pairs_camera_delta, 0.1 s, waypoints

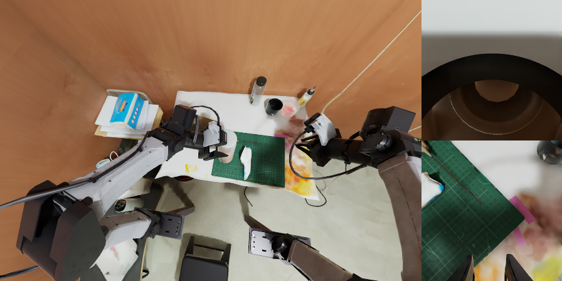R 305 11 490, -30 -11 95, 79 -59 18, 25. L 49 22 536, 88 18 43, -1 93 -38, 63. Camera 643, -7 -36 -93

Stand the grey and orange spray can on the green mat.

R: position x=-1 y=+0 z=+0 rotation rx=-0.2 ry=+0.3 rz=-0.1 grip=+1 | L: position x=-1 y=-1 z=+0 rotation rx=-0.1 ry=-0.3 rz=+0.0 grip=+23
